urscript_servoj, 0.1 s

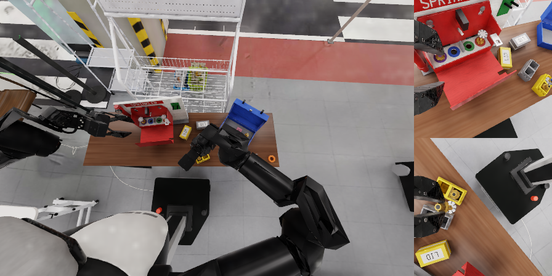R joints -60 -71 75 -123 5 -3 77, 340 -199 189, -7 22 -97, 62 77 14, 16. L joints -67 61 -72 -126 7 38 -64, 445 124 249, 18 -40 -90, -90 29 -32, 47. Camera 240 -253 854, 26 0 -97, 2 -100 0
servoj([-1.0445, -1.2384, 1.3046, -2.1453, 0.0835, -0.0491, 1.3355]) # right
rq_move(213) # right
servoj([-1.1617, 1.0709, -1.2483, -2.2029, 0.1181, 0.6698, -1.1118]) # left
rq_move(134) # left

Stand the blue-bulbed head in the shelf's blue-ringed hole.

servoj([-1.0250, -1.2260, 1.2817, -2.0975, -0.0315, -0.0614, 1.2533]) # right
rq_move(255) # right
servoj([-1.0758, 1.1697, -1.1773, -2.1427, 0.2594, 0.4647, -1.0320]) # left
rq_move(133) # left
